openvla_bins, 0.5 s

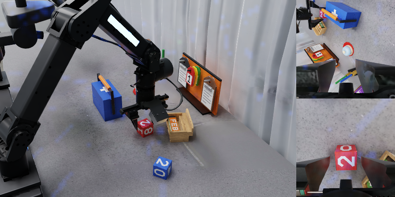R -12 81 958, -2 85 53, 84 -27 46, 62. L -253 -265 1141, 58 81 1, -50 34 79, 35. Camera 611, 0 -85 -53

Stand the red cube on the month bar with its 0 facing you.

128 132 131 128 127 126 91 128 128 128 128 128 128 109
